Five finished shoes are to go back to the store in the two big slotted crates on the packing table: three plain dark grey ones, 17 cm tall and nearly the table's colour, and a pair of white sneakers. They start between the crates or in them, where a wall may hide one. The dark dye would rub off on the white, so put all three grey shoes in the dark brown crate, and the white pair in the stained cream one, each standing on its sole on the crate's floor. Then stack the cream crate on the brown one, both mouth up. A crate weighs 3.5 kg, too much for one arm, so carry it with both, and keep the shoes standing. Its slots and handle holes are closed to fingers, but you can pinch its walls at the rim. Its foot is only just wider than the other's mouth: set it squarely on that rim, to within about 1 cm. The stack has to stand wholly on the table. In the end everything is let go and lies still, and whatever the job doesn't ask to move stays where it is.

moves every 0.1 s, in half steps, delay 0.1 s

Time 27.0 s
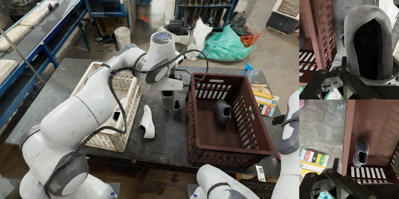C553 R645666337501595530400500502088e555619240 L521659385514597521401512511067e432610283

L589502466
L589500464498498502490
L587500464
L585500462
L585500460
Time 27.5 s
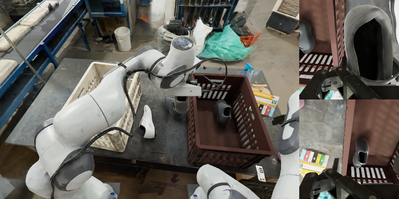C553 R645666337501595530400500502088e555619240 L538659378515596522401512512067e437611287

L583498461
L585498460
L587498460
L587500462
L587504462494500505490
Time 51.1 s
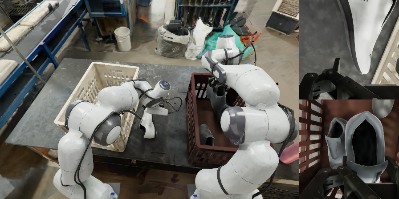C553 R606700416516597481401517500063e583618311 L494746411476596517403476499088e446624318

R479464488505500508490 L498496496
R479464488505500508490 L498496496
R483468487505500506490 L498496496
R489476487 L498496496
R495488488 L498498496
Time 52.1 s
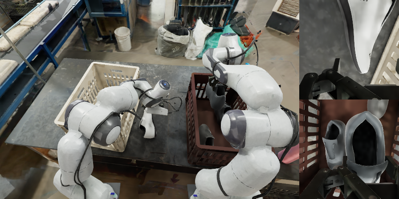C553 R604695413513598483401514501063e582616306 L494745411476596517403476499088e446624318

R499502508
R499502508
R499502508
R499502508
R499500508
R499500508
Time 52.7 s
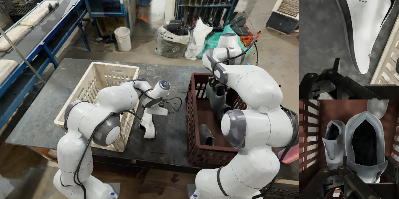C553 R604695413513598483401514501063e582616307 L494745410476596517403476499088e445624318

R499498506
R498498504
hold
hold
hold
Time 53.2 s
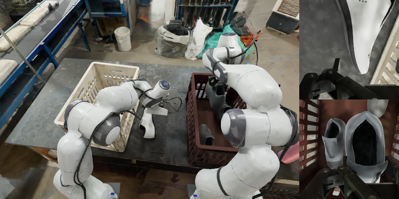C553 R604695415513598483401513501063e582616308 L494745410476596517403476499088e445624318

hold
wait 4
R502530498500502500490
R502560498500504500490
R502584498500506502490
R502604500502508500490 L498518504
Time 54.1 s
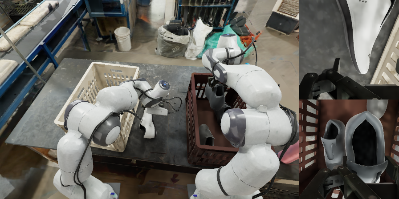C553 R603698414513597482401513500063e582617308 L494745410476596517403476499088e445624318

R504610500504510500490 L495534508
R504608500504510500490 L493548513500502500500
R504604498504510498490 L492564519
R504602496504510498490 L490576525
R504598496504510498490 L488582529
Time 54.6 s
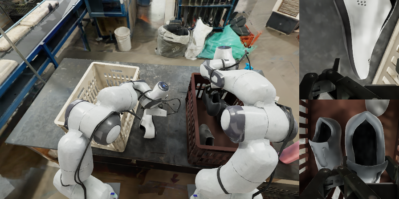C553 R603717414510597480401511504063e584619313 L492749410476596515403476499088e446625319

R506600495504508496490 L488578529
R506602497504508496490 L490572529
R506600497504508496490 L492562529
R506590497503506494490 L494554529
R508578497503504494490 L496550528506502499500
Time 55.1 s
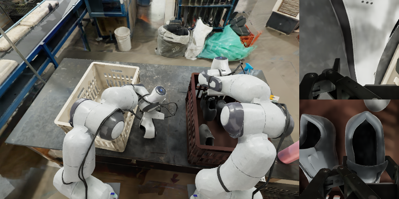C553 R603737414507598480401509509063e586623318 L489762411476596515403476500088e447629325

R508566497503502492490 L498542528506502499500
R510556497505500492490 L498536526506502499500
R510544495505500492490 L500528526
R512534495505500492490 L502520524
R511524493503500492490 L504516524
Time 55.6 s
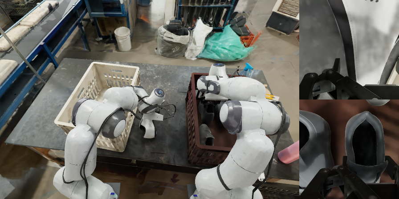C553 R602746415506598480401509510063e588626322 L488766412477596515403476500088e448631327

R511516493503500490490 L504514524
R511516493503500490525 L504512524506502501460
R511516493503500492525 L504514524506502501460
R511516493503500492525 L504512520504502502460
R511516493503500492521 L505512514502500502460
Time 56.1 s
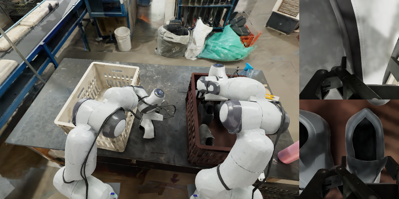C553 R603747415507598480401509510073e588626322 L488766413477596516403476500067e448631327

R507516491501500494509 L505512514502500502460e509512509
R501512490 L505510514502500502460
R499506492 L503510514502500502460
L503510514
R502496498 L503510514
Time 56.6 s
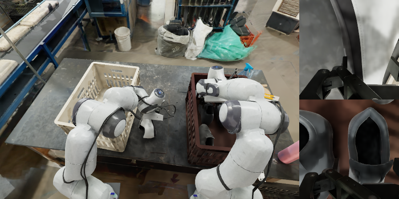C553 R604750414510598481401512510088e587626322 L488766413477596516403476500066e448631327

R502494500 L503510514
R502494500 L503510514
R500494500 L503510512
R498466504 L503504512500498500490
R495436508 L503500512498496500490
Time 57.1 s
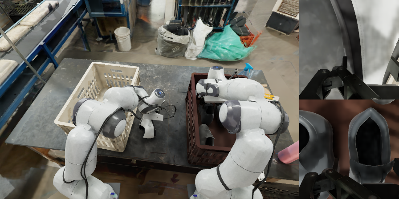C553 R604749414510598481401512510088e587626322 L488766413476596517403476500066e448632327

R493418511 L503496510
R489402509 L505482506494490501490
R486398505 L502468498490486499490
R484406503 L503458494486482499490
R482398504497500506500 L506442479480474500490
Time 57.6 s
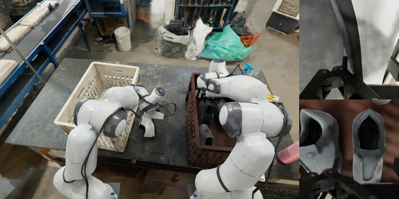C553 R605735416513598483402515511088e585622318 L488765415475596515403475496065e448632328

R480388504497498508500 L509430467472466498490
R478386502497498508500 L512428455470464499490
R478386500495498510500 L514432449470466499490
R478402500495498512500 L514442449474470498490
R478408500495498512500 L515450440474470500490
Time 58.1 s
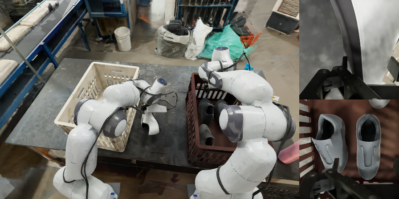C553 R605715417515597483402518512088e583619313 L488756412471596498406471480065e448632328

R478410502495496512500 L516456434474468502490
R478418502495496512500 L518460434476470502490
R476412502495496512500 L520466432474470502490
R476410504495496512500 L522472430474468502490
R476414504495496512500 L522476432474470502490
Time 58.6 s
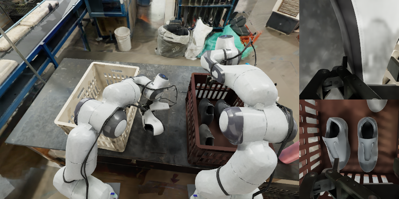C553 R605698417516597483402518512088e582618311 L487750403468593481413464466065e449633328

R476440504497496512500 L526478425472468506490
R476468502497496512500 L527478417469464509490
R478492500495494512500 L530480409467460513490
R480502498495494512500 L532482407467460515490
R480502498495494512500 L532484407467460517490
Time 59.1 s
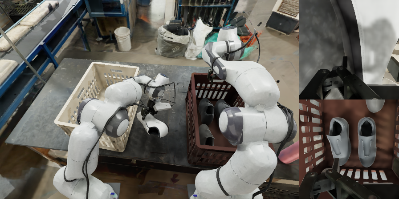C553 R604689418516597483402518513088e581618310 L488749391467586462426451454065e450635330

R480502498495496512500 L532486405466462519490
R486502499495496510500 L530486407466462521490
R492500503497498508500 L530488409466464523490
R499502506 L528486431473474514490
R501504508 L527488437475478512490
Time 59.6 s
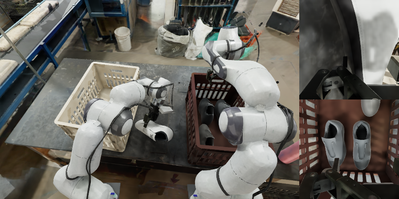C553 R601689417511598482401513510088e582618311 L489750377465573441448433448065e454641334

R505506506 L527486441477478512490
R504504504 L525484442477478512490
L524480452481484508490
L523484460482486506490
L523486466482488506490
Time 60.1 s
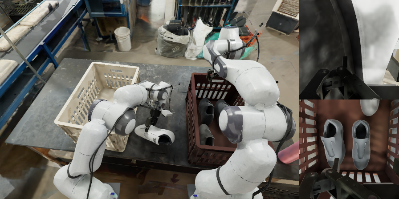C553 R602689418510598481401512510088e582619312 L490753370465564431461423449065e456647337

R498498498 L523486468482488506490
L523488468482488506490
L525490470482488504490
L525490470482488504490
L524486472484490501490
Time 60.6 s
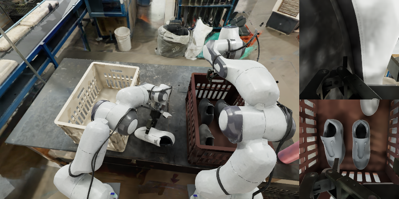C553 R602689418510598481401512510088e582619312 L490756367465558426470418451065e457651339

L524480476486492499490
L524474478488494497490
L524468480490496495490
L522466480492496495490
L522466480492496495490
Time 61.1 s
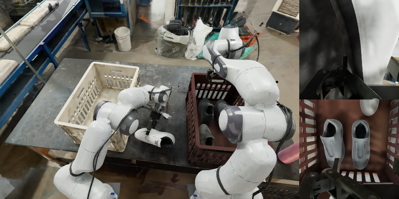C553 R602689418510598481401512510088e582619312 L490758366465555424474416452065e458654340

L522468480492496495490
L517472484494498495490
L511480489496500496490
L503486494
L498490496
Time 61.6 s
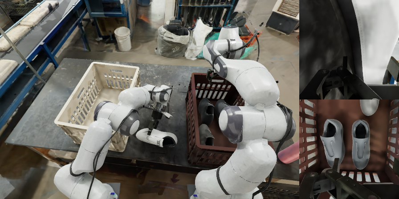C553 R602689418510598481401512510088e582619312 L494755364467552422473415454065e459654340

L496494498
L494498499
L496500498
L496502496
L496502496
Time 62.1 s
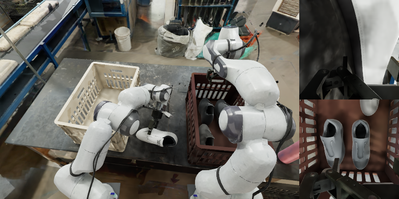C553 R602689418510598481401512510088e582619312 L494753364467553422473415454065e459653340

L496502496
L498502496
hold
hold
hold
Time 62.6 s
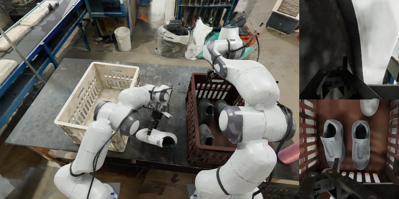C553 R602689418510598481401512510088e582618312 L493754364467552421473415455065e459653339

hold
hold
L500502502
L500504502
hold
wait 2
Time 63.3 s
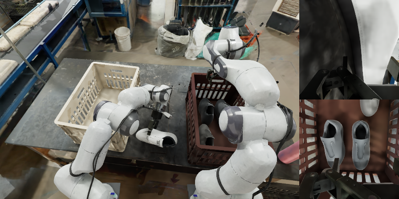C553 R602689418510598481401512510088e582618312 L493754364467552421472415455065e459653339

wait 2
L497506490490500501490
L492512477482500502490
L489518467472500502490
L490526459466498505490
L494532458462498505490
L497536460462498505490
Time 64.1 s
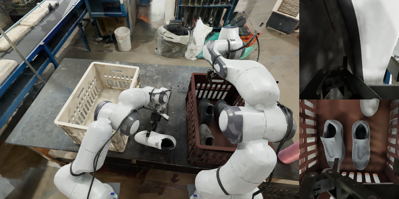C553 R602689418510598481401512510088e582618312 L491755359466544417473411463065e459655341

L504538478472498502490
L509540493482498502490
L512534503488498501490
L513524507492500501490
L513516507492500499490
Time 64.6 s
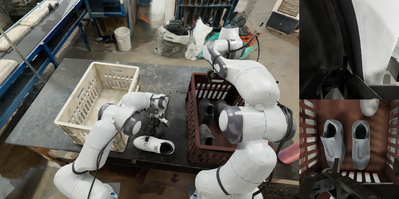C553 R602689418510598481401512510088e582618312 L489762354466534412475407474065e460663344

L513510507494500499490
L510506505494500501523
L510504505494500501523
L510504503494500501523
L510506503494500501515
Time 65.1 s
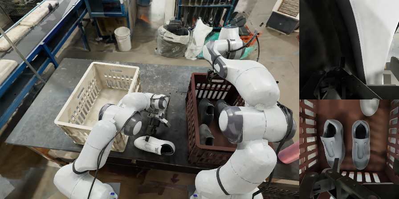C553 R602689418510598481401512510088e582618312 L489763354466534412475407474079e460665344

L510508503494498501500
L508512505
L506512505
L505508506
L504502504
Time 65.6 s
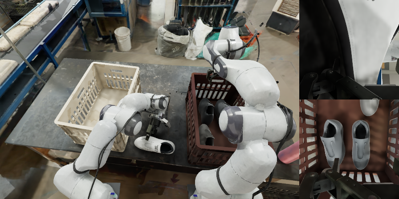C553 R602689418510598481401512510088e582618312 L490764355466531411474406477088e460668345

L504496500
L504494500
L502494498
L507490509506500501500
L510488521512500501500
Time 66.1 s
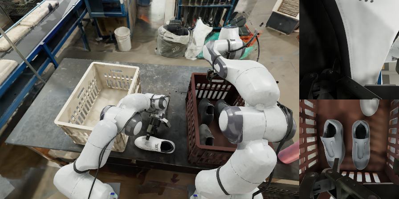C553 R602689418510598481401512510088e582618312 L491764355467531411474406477088e460670346

L515482537518500500500
L518478549524500500500
L521474562534502497500
L523472574544502496500
L523470574552502495500
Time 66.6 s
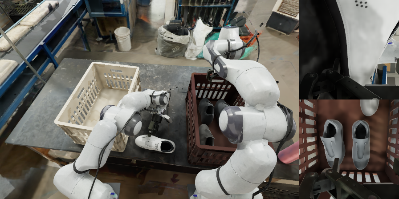C553 R602689418510598481401512510088e582618312 L495762362469540414474409467088e460668345

L520468569556502497500
L514464551558500497500
L507460532558500497500
L501458512558496497500
L496456498556496497500
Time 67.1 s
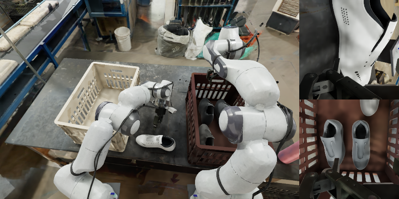C553 R602689418510598481401512510088e582618312 L505756374478566428471425440088e459654340

L493458489556494497500
L492462483556492495500
L494470478556492495500
L494474476556490495500
L498480474556490495466
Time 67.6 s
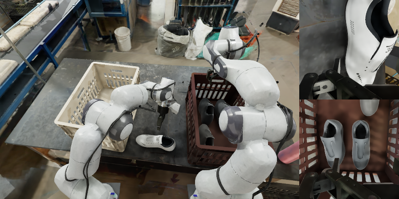C553 R602689418510598481401512510088e582618312 L511749375487586451474449418088e454634326

L500484472556490495466
L499490470556492495468
L501492468556492493485
L501496468554492493500
L499496468550494494500
